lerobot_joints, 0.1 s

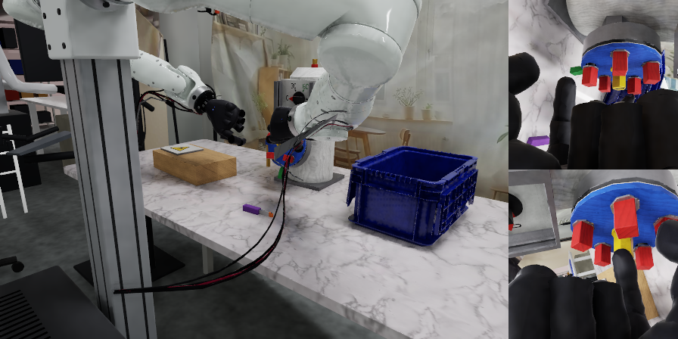R joints -34 -36 0 -92 -109 9 -33, 475 -84 161, 63 19 -75, -7 -95 -30, 28, tips -17 -138 197, -5 -168 191, -30 -138 94, -13 -136 83, 2 -128 80. L joints 21 -34 10 -99 107 -10 28, 447 92 150, 57 3 -82, 5 -100 0, 25, tips -32 150 185, -21 173 181, -29 139 86, -18 136 76, 1 130 70. Camera -291 -662 371, 70 65 -29, 68 -73 0
{"right_j1.pos": -33.9, "right_j2.pos": -35.7, "right_j3.pos": -0.3, "right_j4.pos": -91.8, "right_j5.pos": -109.1, "right_j6.pos": 9.2, "right_j7.pos": -32.9, "right_grip.pos": 31, "right_thumb_x.pos": -16.7, "right_thumb_y.pos": -137.6, "right_thumb_z.pos": 197.3, "right_index_x.pos": -5.2, "right_index_y.pos": -168.3, "right_index_z.pos": 190.9, "right_middle_x.pos": -29.8, "right_middle_y.pos": -137.5, "right_middle_z.pos": 94.4, "right_ring_x.pos": -13.3, "right_ring_y.pos": -136.4, "right_ring_z.pos": 82.5, "right_little_x.pos": 1.9, "right_little_y.pos": -128.4, "right_little_z.pos": 80.1, "left_j1.pos": 20.8, "left_j2.pos": -34.2, "left_j3.pos": 9.5, "left_j4.pos": -99.4, "left_j5.pos": 106.8, "left_j6.pos": -9.8, "left_j7.pos": 28.3, "left_grip.pos": 27, "left_thumb_x.pos": -32.4, "left_thumb_y.pos": 150.1, "left_thumb_z.pos": 184.9, "left_index_x.pos": -21.5, "left_index_y.pos": 172.5, "left_index_z.pos": 180.6, "left_middle_x.pos": -29.0, "left_middle_y.pos": 139.0, "left_middle_z.pos": 85.6, "left_ring_x.pos": -17.9, "left_ring_y.pos": 136.0, "left_ring_z.pos": 75.8, "left_little_x.pos": 0.9, "left_little_y.pos": 130.2, "left_little_z.pos": 69.7}

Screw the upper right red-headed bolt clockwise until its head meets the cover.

{"right_j1.pos": -24.0, "right_j2.pos": -37.5, "right_j3.pos": -2.1, "right_j4.pos": -96.2, "right_j5.pos": -120.1, "right_j6.pos": -10.7, "right_j7.pos": -31.5, "right_grip.pos": 34, "right_thumb_x.pos": -16.6, "right_thumb_y.pos": -137.6, "right_thumb_z.pos": 197.2, "right_index_x.pos": -5.2, "right_index_y.pos": -168.2, "right_index_z.pos": 190.8, "right_middle_x.pos": -29.8, "right_middle_y.pos": -137.6, "right_middle_z.pos": 94.4, "right_ring_x.pos": -13.3, "right_ring_y.pos": -136.4, "right_ring_z.pos": 82.5, "right_little_x.pos": 1.8, "right_little_y.pos": -128.4, "right_little_z.pos": 80.1, "left_j1.pos": 20.8, "left_j2.pos": -34.2, "left_j3.pos": 9.5, "left_j4.pos": -99.4, "left_j5.pos": 106.8, "left_j6.pos": -9.8, "left_j7.pos": 28.3, "left_grip.pos": 30, "left_thumb_x.pos": -31.8, "left_thumb_y.pos": 150.6, "left_thumb_z.pos": 184.6, "left_index_x.pos": -21.4, "left_index_y.pos": 172.4, "left_index_z.pos": 180.5, "left_middle_x.pos": -29.0, "left_middle_y.pos": 139.0, "left_middle_z.pos": 85.6, "left_ring_x.pos": -18.0, "left_ring_y.pos": 136.0, "left_ring_z.pos": 75.8, "left_little_x.pos": 0.9, "left_little_y.pos": 130.2, "left_little_z.pos": 69.6}
